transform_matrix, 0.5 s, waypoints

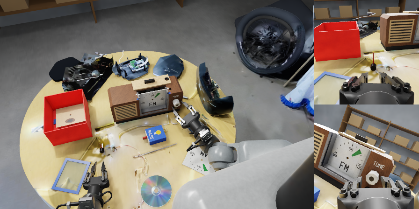R 553 -96 89, 98 17 -12, 20 -89 42, 47. L 418 290 38, 90 -21 -37, -23 -97 0, 28. Camera -6 195 891, 58 -20 -79, -33 -94 0
right matrix: 0.034 0.204 0.978 0.553 0.431 -0.886 0.169 -0.096 0.902 0.416 -0.118 0.089; gripper: 0.047
left matrix: 0.361 -0.226 0.905 0.418 -0.087 -0.974 -0.208 0.290 0.928 -0.003 -0.372 0.038; gripper: 0.028

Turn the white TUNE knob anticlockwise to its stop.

right matrix: 0.035 0.204 0.978 0.554 0.432 -0.886 0.170 -0.096 0.901 0.417 -0.119 0.090; gripper: 0.035
left matrix: 0.363 -0.226 0.904 0.418 -0.088 -0.974 -0.209 0.290 0.928 -0.003 -0.373 0.038
